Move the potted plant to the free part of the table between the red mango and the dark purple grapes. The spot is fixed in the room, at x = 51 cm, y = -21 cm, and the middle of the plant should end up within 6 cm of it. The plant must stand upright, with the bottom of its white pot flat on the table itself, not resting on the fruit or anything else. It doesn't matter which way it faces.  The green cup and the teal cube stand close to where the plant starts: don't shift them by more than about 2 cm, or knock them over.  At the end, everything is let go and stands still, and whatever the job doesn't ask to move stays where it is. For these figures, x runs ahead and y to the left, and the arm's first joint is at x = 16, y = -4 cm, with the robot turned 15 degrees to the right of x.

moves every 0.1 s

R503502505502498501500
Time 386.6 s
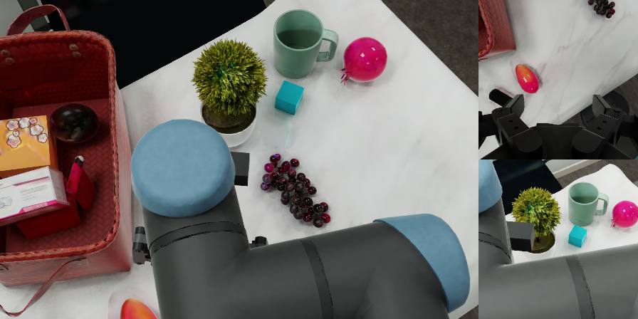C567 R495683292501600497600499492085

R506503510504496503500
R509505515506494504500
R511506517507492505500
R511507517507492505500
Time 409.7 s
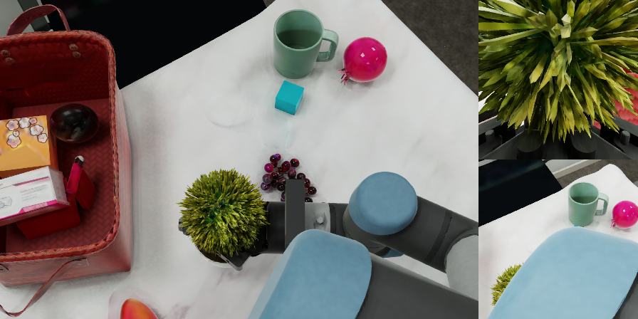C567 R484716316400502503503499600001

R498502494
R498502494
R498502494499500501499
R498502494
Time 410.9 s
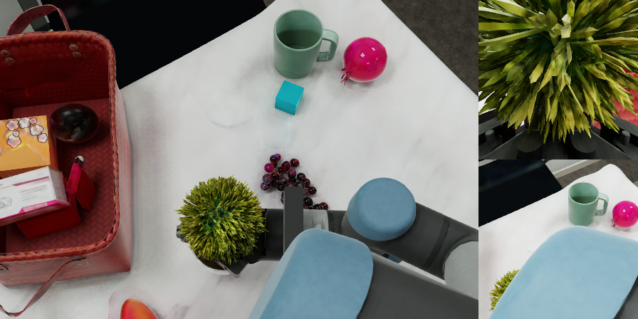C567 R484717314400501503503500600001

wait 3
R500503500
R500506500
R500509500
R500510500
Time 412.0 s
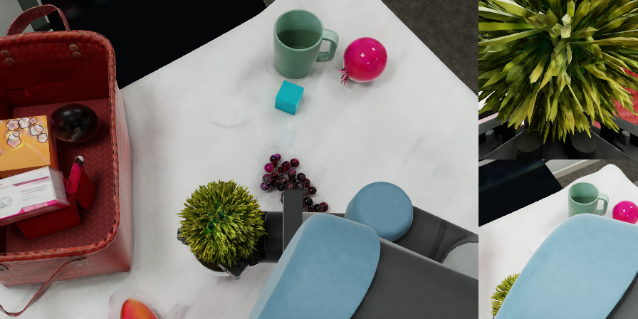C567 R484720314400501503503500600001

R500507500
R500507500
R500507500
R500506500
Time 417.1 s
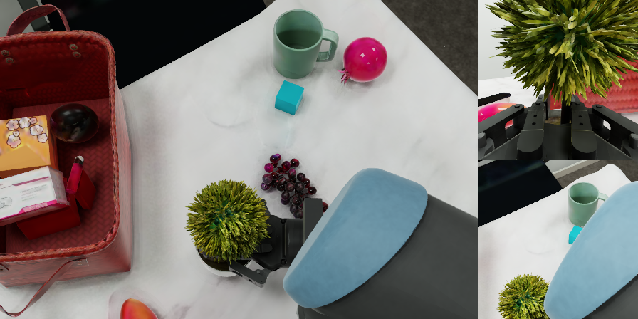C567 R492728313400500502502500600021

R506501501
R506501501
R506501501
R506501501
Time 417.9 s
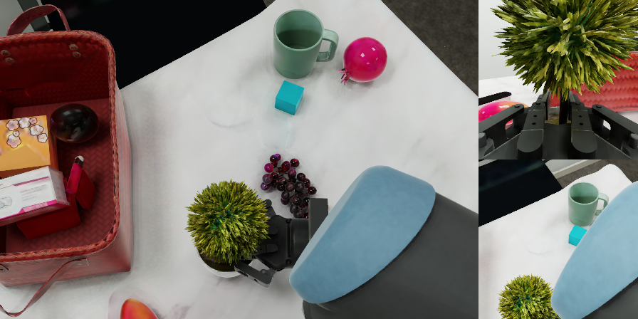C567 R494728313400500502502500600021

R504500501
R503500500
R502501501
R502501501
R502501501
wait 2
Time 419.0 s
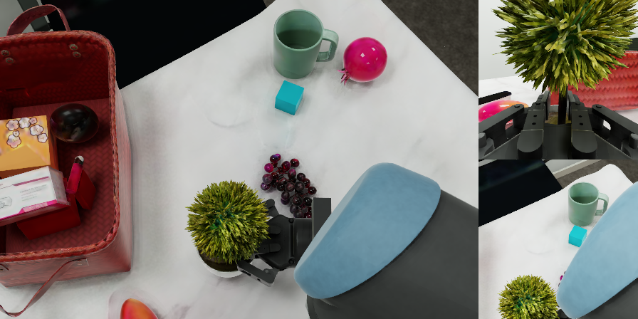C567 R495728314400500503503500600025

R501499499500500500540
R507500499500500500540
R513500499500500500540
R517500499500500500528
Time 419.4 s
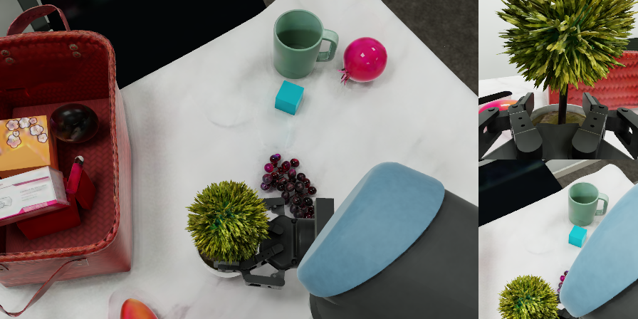C567 R496728313400500503503500600063

R521500499500500500524
R522500499500500500520
R523500499500500500509
R523499499
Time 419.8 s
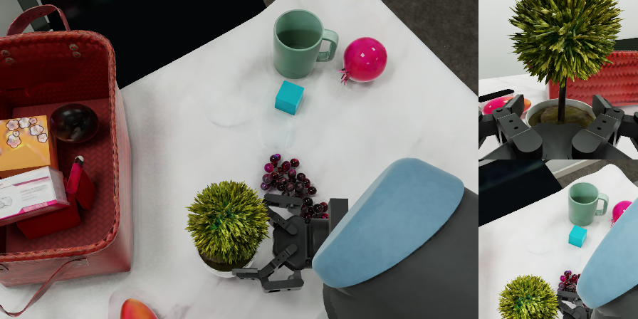C567 R501728313400500503503501600085

R522499499
R520499499
R518500499
R516499499
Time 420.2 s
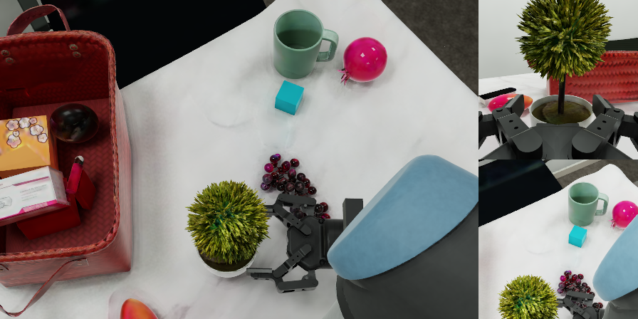C567 R506728313400500503503500600085

R515498499
R513498499
R512497499
R511497499
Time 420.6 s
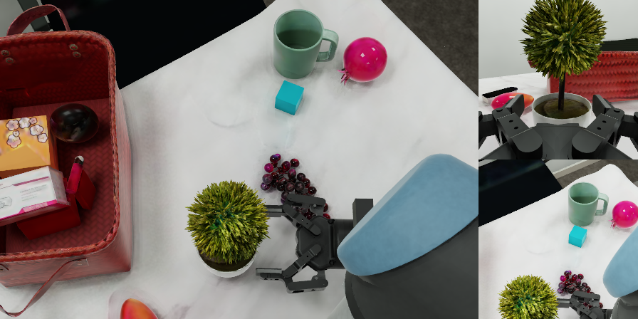C567 R510727313400500503503501600085

R510497499
R508498500
R511495500
R514492500
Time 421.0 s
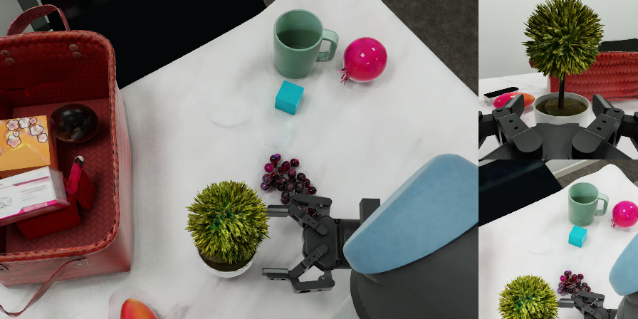C567 R512727313400500503503501600085

R516490499
R513491499
R509493499
R505496500
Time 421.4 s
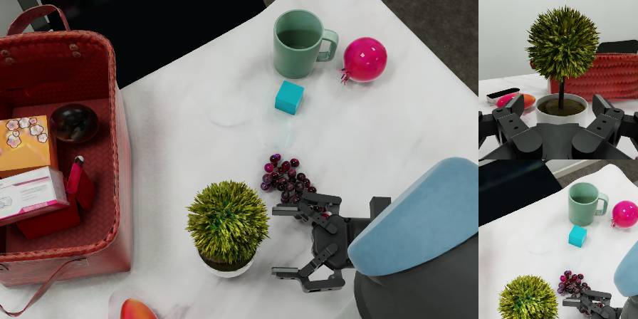C567 R515725313400500503503501600085

R503497500
hold
hold
hold
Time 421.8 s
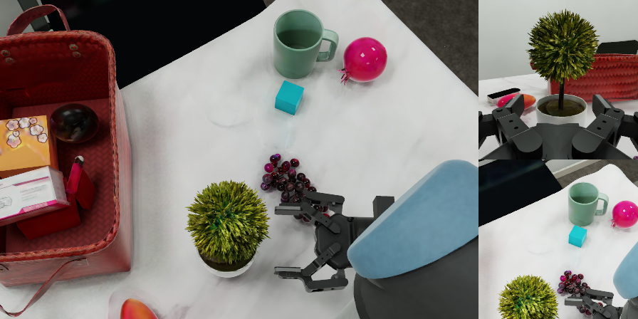C567 R516724313400500503503501600085

hold
hold
hold
hold
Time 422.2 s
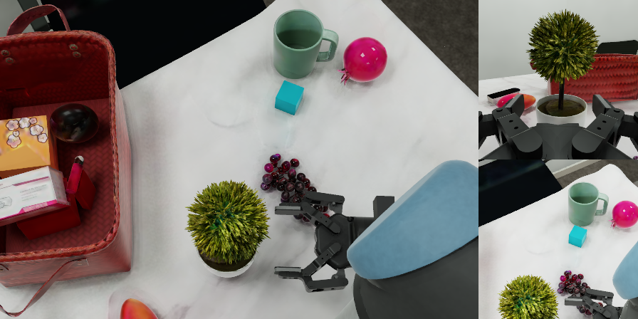C567 R516724313400500503503500600085

hold
hold
hold
hold
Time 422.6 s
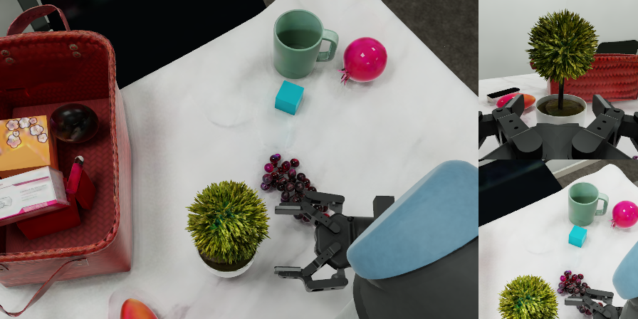C567 R516724313400500503503500600085

hold
hold
hold
hold
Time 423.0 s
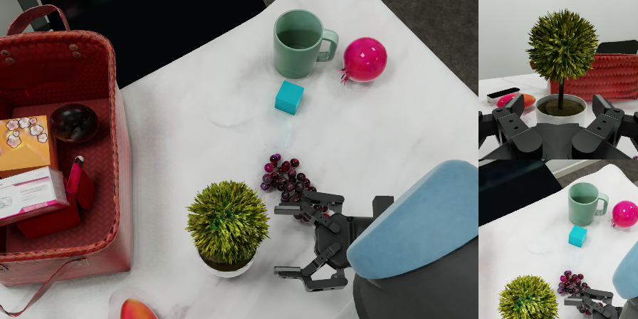C567 R516724313400500503503500600085

done
